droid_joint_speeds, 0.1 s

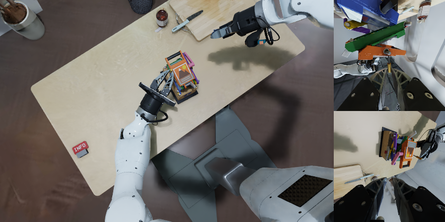R joints 9 -34 -13 -91 -37 -42 19, 540 -130 264, 38 56 -74, -17 82 54, 14. L joints 28 -45 14 -70 88 52 40, 514 66 222, 44 -86 26, 89 46 3, 8. Camera 304 207 903, 14 -9 -99, -52 -85 0

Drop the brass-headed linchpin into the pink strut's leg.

[0.00, 0.00, 0.00, 0.00, 0.00, 0.00, 0.00, 0.84, 0.34, 0.01, -0.56, 0.07, 0.36, -0.22, 0.04, 1.00]
